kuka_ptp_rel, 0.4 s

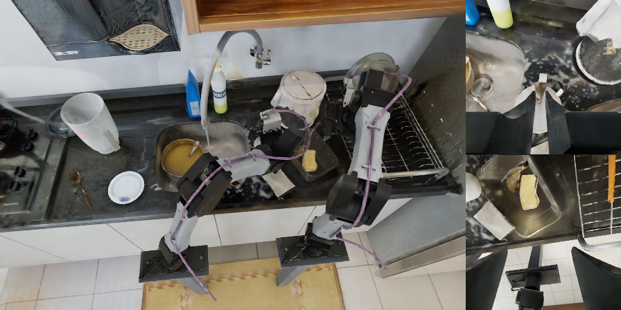R joints -23 86 93 -75 -6 -10, 278 -334 247, 39 -5 -92, -20 -98 -4, 87. L joints -57 118 84 -3 -58 -38, 390 -121 144, 94 12 -32, 15 -98 9, 13. Camera -196 34 983, 52 -3 -85, -9 -100 -2

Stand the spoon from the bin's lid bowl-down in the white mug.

L: PTP_REL {A1 0.09, A2 -0.23, A3 -0.14, A4 0.03, A5 0.48, A6 -0.25}
L: GRIP(32.9)
